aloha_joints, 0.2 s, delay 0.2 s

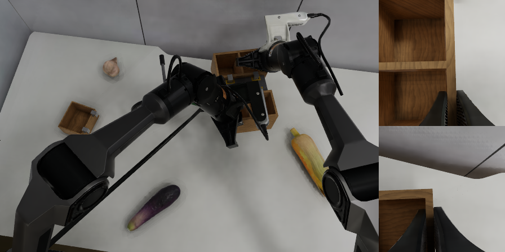R joints 19 130 -116 -5 48 8, 553 -117 148, 49 15 -86, 26 -97 -1, 5. L joints -37 126 -108 -20 56 46, 379 -67 147, 9 -46 -89, -97 -25 3, 6. Camera 76 7 865, 36 5 -93, 13 -99 0
[-0.643, 2.190, -1.880, -0.350, 0.974, 0.808, 0.06, 0.339, 2.271, -2.033, -0.087, 0.836, 0.131, 0.05]

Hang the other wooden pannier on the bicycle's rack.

[-0.645, 2.191, -1.869, -0.349, 0.964, 0.812, 0.00, 0.340, 2.285, -2.040, -0.090, 0.842, 0.138, 0.00]
